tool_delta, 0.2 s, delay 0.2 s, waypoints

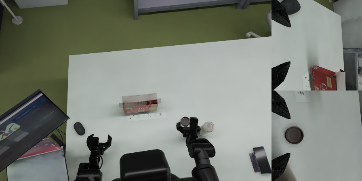R 336 1405 347, 11 77 63, 99 -1 -16, 95. L -255 1360 270, 1 60 80, 100 3 -3, 95. Camera 1468, -2 92 39, 100 2 0

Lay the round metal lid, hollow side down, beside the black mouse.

R503501509500500501500
